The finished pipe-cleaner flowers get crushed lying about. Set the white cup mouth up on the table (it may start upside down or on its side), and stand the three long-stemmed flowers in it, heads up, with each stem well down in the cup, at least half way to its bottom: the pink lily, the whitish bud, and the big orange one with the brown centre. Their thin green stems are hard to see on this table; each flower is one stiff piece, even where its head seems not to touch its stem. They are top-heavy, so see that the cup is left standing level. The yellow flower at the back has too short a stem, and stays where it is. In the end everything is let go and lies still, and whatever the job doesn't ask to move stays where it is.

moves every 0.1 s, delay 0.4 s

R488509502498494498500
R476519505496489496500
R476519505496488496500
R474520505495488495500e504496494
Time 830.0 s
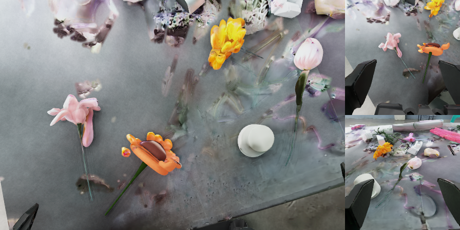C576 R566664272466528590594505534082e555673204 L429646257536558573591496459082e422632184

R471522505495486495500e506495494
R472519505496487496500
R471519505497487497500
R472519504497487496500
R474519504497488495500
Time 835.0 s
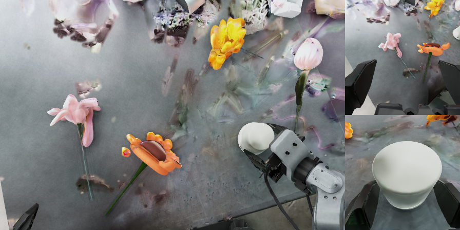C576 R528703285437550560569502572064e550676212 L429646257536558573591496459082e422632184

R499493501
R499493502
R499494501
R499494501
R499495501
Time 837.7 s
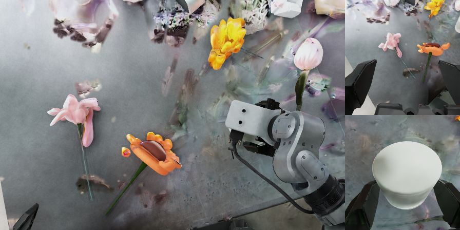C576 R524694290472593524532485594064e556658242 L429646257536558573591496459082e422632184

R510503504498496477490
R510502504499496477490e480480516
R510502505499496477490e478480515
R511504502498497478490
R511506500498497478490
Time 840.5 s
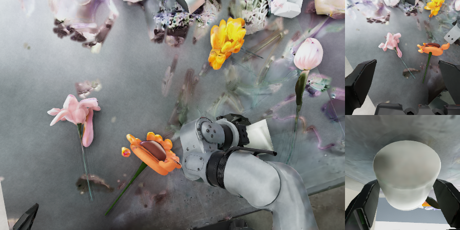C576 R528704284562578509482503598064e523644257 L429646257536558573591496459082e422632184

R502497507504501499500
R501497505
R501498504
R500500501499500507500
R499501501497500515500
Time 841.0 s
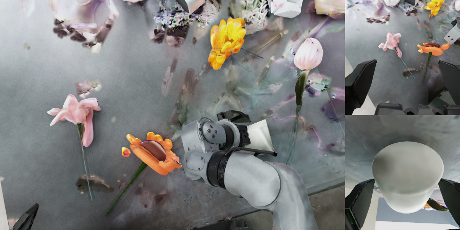C576 R528705284562578509483503598080e523644257 L429646257536558573591496459082e422632184

R495502498495499521500
R490504496494498523500
R489504495494498523500
R488503495494498524500
R488501497495499524500
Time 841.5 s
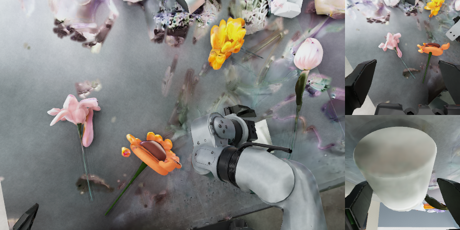C576 R531704287553584509485499599080e530642258 L429646257536558573591496459082e422632184

R487501497495498524500
R486500498495498524500
R488499498496499524500
R486499498496498525500
R486498499496498525500
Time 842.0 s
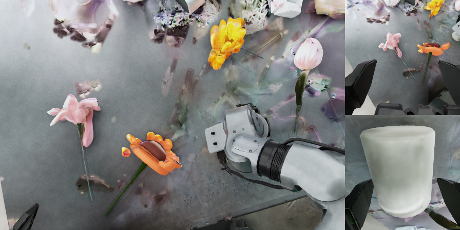C576 R531706286528596504486500599080e543640257 L429646257536558573591496459082e422632184

R486497500496498525500
R488496502496499525500
R488495502496499525500
R488494502497500525500
R490493502497500525500
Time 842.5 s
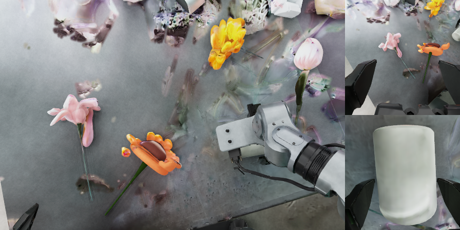C576 R529707285496600498485501599080e554641252 L429646257536558573591496459082e422632184

R491493503497500525500
R491492504497501525500
R491491504497501525500
R493491504499501518500
R495492504501501511500
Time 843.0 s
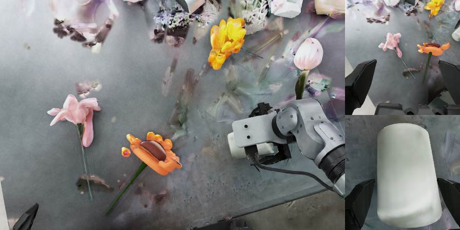C576 R528708284465593493485502599080e558644248 L429646257536558573591496459082e422632184

R495493503501500505500
R495494502501500504500
R495494502501500503500
R495494502501500504500
R496495502
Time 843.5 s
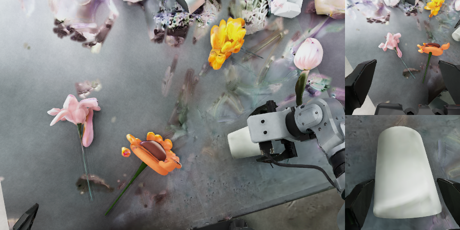C576 R527707285445583491486501599080e557649247 L429646257536558573591496459082e422632184

R497497502
hold
hold
hold
hold
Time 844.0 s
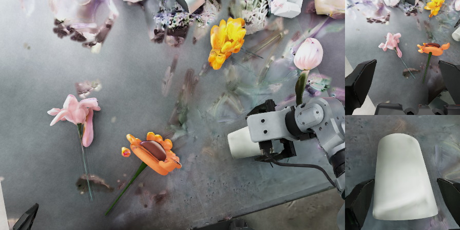C576 R526706285442581491486500599080e557649247 L429646257536558573591496459082e422632184

R500500500500500500460
R500500500500500500460
R500500501500501500460
R500500501500501500460
R500500500500500500460
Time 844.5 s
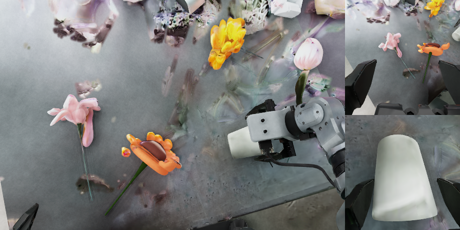C576 R526706285442581491486501599074e557649247 L429646257536558573591496459082e422632184

R500491500
R500482500
R495482502504496498490 L505514501502504504500
R487488505508492497490 L509528503504507507500
R485494506510489496490 L512538504504510511500
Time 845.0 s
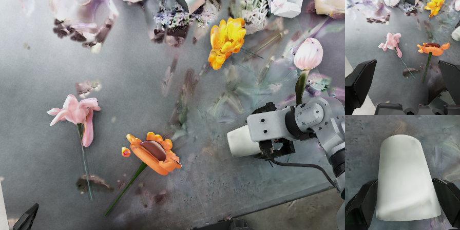C576 R526706285442581491486501599068e557649247 L429646257536558573591496459082e423633184

R488496506512488494490 L513542504503511512500
R486495507513487494490 L514543504503513514500
R487496506511488495490 L513536503502512512500
R488495507513488494490 L512536504502514513500
R486494508515486493490 L511537506503515515500
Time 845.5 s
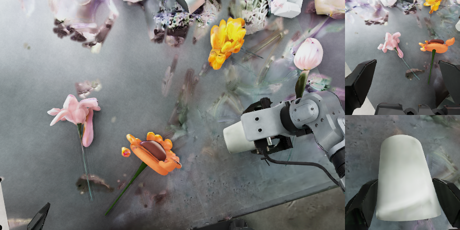C576 R523701287446584494479493598068e558645248 L431654258536557574588505453082e424639183

R484492509517485492490 L508538509504517517500
R485493510518485492490 L505536511504518517500e494506510
R486494509518485492490 L499533514504518517487e489504515
R486494509518484491490 L497529516505518517487
R487494509518484491490 L494524519506518516463
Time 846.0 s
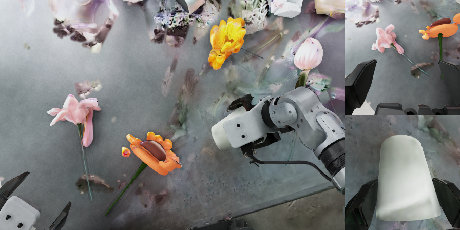C576 R517699291454589501460478589068e557643250 L435670260538560571575524439082e426647183

R487494509518485491490 L492522519506518516469
R489494509518485490490 L491518519506518516482
R489494509519485490490 L490516518505518516500
R490494509519485490490e496501502 L489512519504518516500
R490494508518485490490e496502501 L489510519504518515500
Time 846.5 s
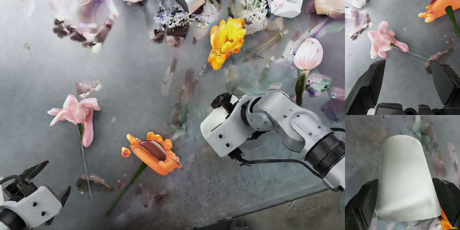C576 R511697295465592516437464569068e555640252 L433684269541563566547548425043e422651191

R490493508518485490490 L488507518503518515500
R492493509519486490490 L488506516503518516500
R493494508519485489490 L488504515502518516500
R493494507518485489490 L489503514501519516500
R493495506518485489490 L489500513501519516500
